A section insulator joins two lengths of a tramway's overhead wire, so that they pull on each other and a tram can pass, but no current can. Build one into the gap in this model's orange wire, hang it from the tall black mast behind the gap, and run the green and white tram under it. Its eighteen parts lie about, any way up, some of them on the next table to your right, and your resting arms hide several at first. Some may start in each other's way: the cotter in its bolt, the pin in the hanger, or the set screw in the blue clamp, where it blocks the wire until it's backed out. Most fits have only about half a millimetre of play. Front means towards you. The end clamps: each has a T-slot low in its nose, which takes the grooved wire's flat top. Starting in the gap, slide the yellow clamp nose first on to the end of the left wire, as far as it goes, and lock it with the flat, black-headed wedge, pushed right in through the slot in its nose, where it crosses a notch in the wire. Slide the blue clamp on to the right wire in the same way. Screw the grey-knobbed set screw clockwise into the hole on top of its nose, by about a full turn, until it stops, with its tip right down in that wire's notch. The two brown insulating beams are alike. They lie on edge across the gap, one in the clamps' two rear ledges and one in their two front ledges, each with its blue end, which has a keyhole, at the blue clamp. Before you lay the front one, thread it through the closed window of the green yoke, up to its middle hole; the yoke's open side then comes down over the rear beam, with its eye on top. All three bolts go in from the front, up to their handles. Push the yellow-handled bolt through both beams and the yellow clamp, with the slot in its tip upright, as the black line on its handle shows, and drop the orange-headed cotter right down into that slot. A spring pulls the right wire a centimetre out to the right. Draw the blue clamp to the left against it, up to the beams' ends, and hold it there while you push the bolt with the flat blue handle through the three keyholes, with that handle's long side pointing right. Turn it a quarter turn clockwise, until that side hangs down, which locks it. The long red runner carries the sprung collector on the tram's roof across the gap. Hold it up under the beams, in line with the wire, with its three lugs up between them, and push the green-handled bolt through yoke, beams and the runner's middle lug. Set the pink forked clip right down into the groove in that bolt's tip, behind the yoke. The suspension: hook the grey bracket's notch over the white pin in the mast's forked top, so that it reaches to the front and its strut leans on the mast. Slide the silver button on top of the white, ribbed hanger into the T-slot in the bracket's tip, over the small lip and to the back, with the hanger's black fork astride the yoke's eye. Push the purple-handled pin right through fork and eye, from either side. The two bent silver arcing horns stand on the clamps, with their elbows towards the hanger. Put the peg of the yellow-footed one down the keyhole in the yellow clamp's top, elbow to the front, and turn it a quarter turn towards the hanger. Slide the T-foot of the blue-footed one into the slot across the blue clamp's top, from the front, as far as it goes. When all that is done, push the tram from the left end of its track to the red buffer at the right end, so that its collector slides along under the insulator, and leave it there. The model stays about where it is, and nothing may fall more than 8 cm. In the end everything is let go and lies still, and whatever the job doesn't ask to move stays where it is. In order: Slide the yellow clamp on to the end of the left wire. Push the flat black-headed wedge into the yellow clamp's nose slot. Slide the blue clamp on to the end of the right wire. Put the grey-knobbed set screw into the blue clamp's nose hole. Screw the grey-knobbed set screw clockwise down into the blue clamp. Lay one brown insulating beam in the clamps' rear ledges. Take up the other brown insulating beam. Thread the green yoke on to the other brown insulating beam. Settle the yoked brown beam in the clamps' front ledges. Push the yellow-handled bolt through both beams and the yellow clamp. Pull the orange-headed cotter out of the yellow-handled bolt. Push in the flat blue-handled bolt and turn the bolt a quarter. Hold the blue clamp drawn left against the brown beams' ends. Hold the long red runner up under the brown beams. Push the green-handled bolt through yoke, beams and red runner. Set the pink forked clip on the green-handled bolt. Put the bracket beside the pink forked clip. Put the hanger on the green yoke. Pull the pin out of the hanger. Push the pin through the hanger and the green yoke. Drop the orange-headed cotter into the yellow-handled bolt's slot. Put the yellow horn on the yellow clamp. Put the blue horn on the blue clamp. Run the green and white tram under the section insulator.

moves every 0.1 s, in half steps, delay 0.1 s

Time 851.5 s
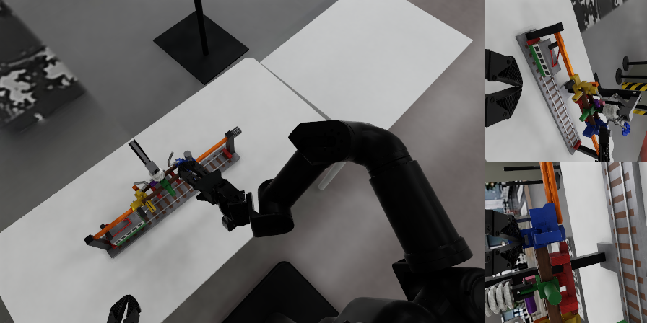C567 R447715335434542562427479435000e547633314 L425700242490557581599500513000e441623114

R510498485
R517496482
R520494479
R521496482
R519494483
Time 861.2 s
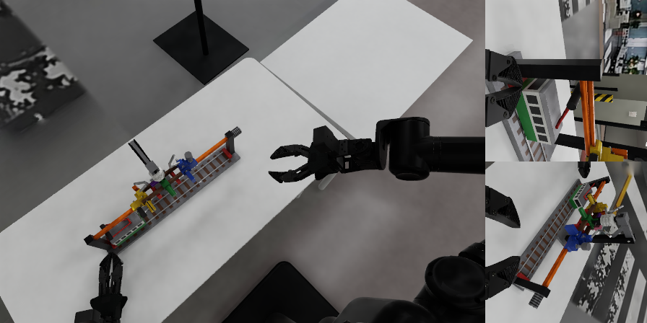C567 R513701328419557513516500599039e637623291 L390752272483520596598500517000e442685163

L496502511
L496500507
L496500500
L496498500
hold
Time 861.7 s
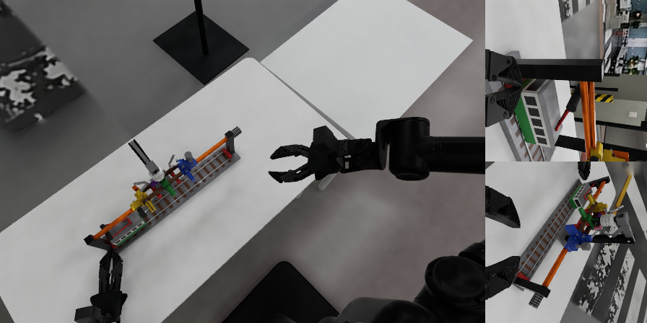C567 R513701328419557513516500599039e637623291 L389752274483520596598500518000e443685166

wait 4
L501500503
L499502506503500499500
L498504512e511510526
L493504517
L494502519
L495502522
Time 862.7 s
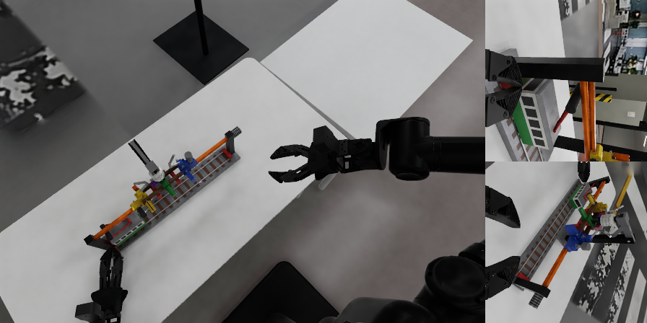C567 R513701328419557513516500599039e637623291 L389753277483519597598499517000e445687170

L501502519
L505500516
L513500518
L521500520
L530500524500504500500
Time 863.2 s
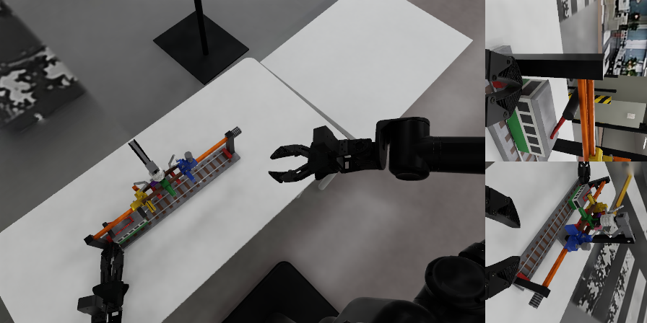C567 R513701328419557513516500599039e637623291 L389753281482519596598499519000e446687175

L534500525
L534500525497504501500
L536500529
L536498529496504500500
L537498527
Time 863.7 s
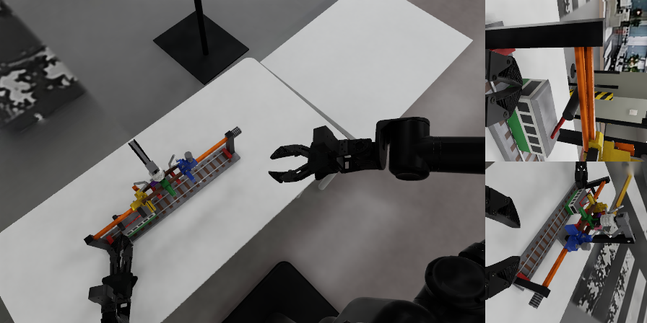C567 R513701328419557513516500599039e637623291 L395753287483520596599499517000e445687174

L537496527498506499500
L537500527498506499500
L536500529
L538498530497504501500
L538498530
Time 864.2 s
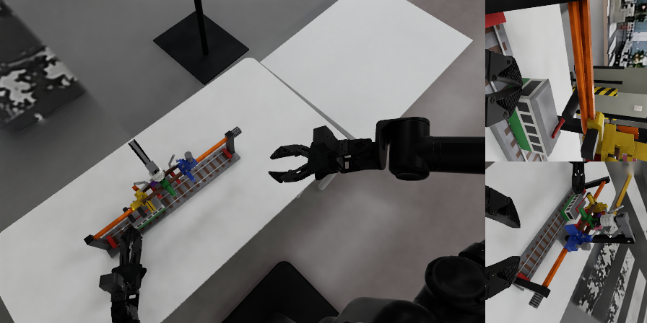C567 R513701328419557513516500599039e637623291 L403753294486523596599499515000e444686174

L537498527497504501500
L537500527496504498500
L539500528
L538498530498504499500
L538498530
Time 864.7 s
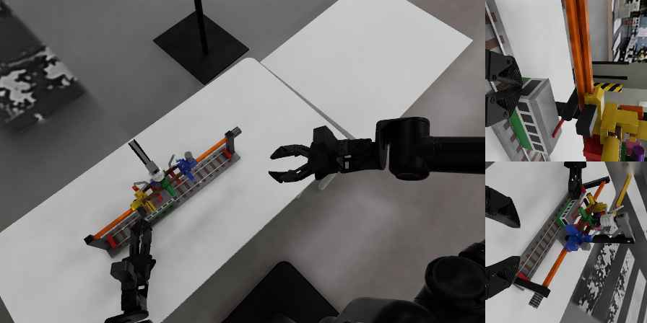C567 R513701328419557513516500599039e637623291 L410753299487526596599499513000e444685175

L539498528497504501500
L537498527
L526498519
L524498518498504499500
L523500517
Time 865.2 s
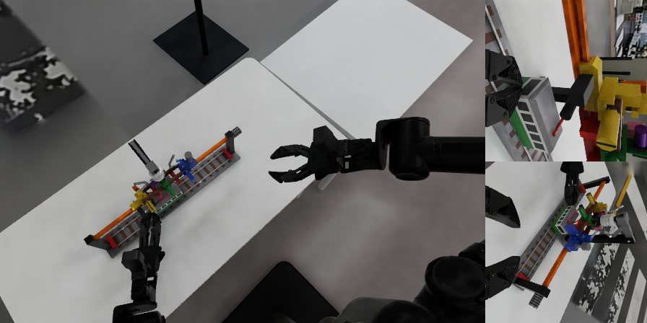C567 R513701328419557513516500599039e637623291 L417753306489528596599499511000e444685178

L524498518
L519500511
L516500509
L515500510
L518500512497502501500
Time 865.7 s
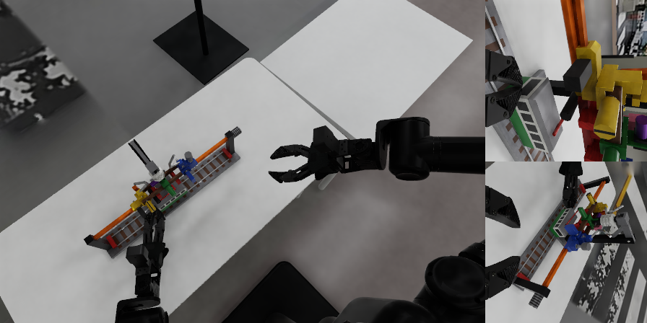C567 R513701328419557513516500599039e637623291 L420753309490528595599499511000e444685179

L517500511
L517498511
L514500508
L511500506
L508500502
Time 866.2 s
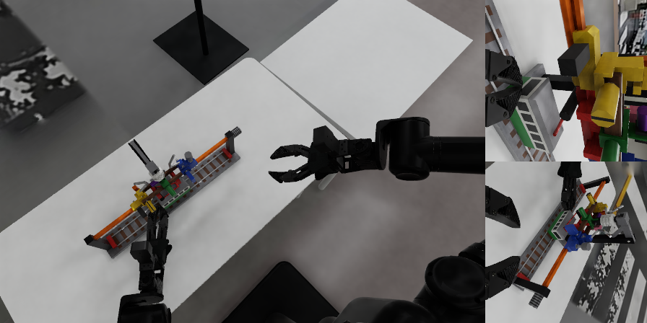C567 R513701328419557513516500599039e637623291 L423753311490529595599499510000e445685181

L506500501
L506500501
L504500500
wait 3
L512500511500502500500
L525500521498504499500
L533500527
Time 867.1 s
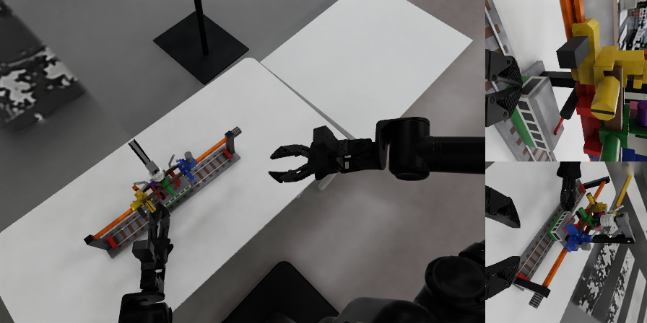C567 R513701328419557513516500599039e637623291 L425753312491530595600499509000e445685182

L531498526497502501500
L531498526
L530498528497502501500
L532498529498504499500
L530498528498502499500
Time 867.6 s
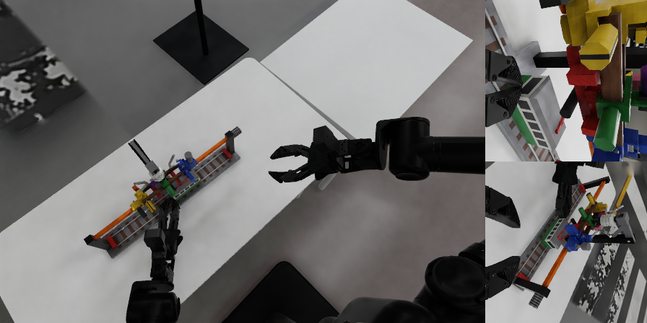C567 R513701328419557513516500599039e637623291 L433753319493532595600500507000e447685186

L529498525498502499500
L529498525496502500500
L528498527
L528496527498502499500
L529498525
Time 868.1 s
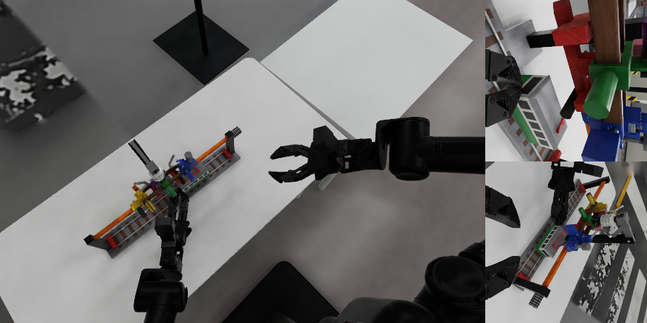C567 R513701328419557513516500599039e637623291 L440753325495534594600500506000e449685191

L524498522497502501500
L526500523
L525498525497502501500
L526500523498502499500
L524498522498502499500
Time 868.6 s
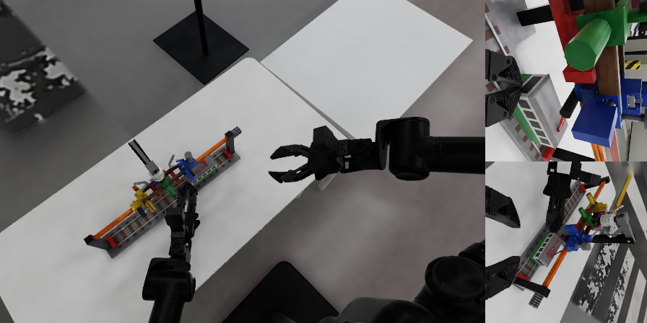C567 R513701328419557513516500599039e637623291 L447753331497536593600500504000e452685196

L524500522496502498500
L525500525
L524498522497502501500
L520500518
L511500513
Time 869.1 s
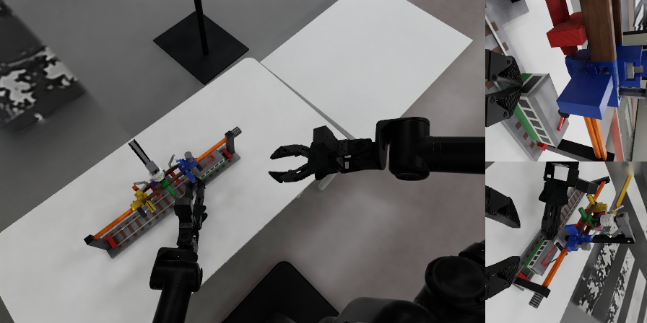C567 R513701328419557513516500599039e637623291 L454753336499538592600500502000e455684202

L509500512
L510500510498502499500
L509500509
L509498509
L509500509
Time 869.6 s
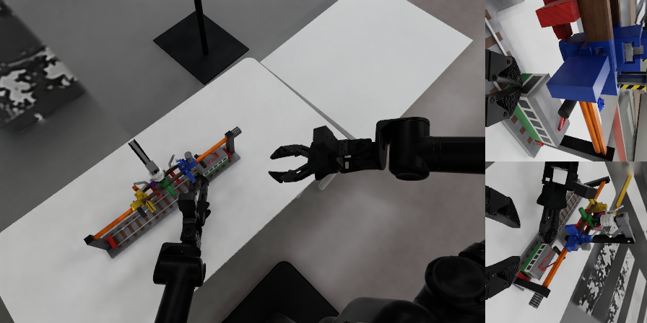C567 R513701328419557513516500599039e637623291 L456753339500539592600500501000e457684204

L509498509
L508500507
L506498506
L508498507
L509496505
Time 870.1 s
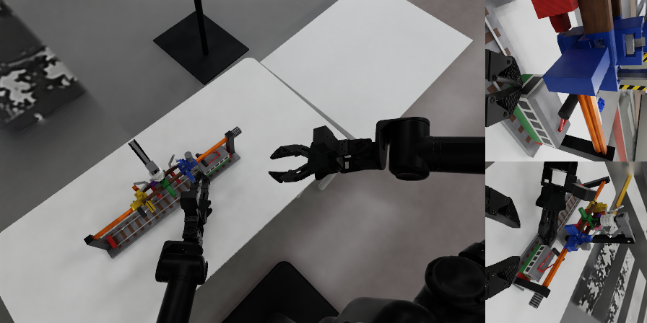C567 R513701328419557513516500599039e637623291 L457753340499539592600500501000e458684206

L509496505
L509496505
L509496505
L509494505
L510494503
L510494503
L509496505
L509496505
L507494504
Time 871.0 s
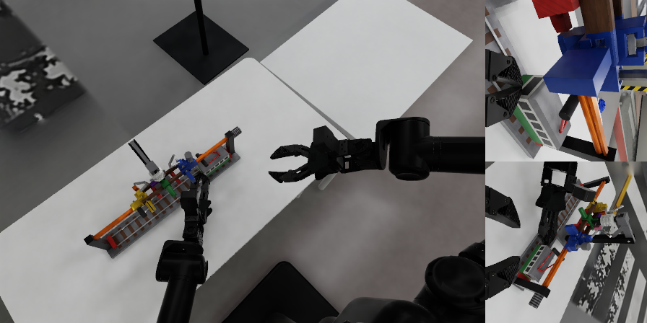C567 R513701328419557513516500599039e637623291 L457753340499540592600500501000e459683206

L508494502
L508494502
L507496504
L507496504
L501492498
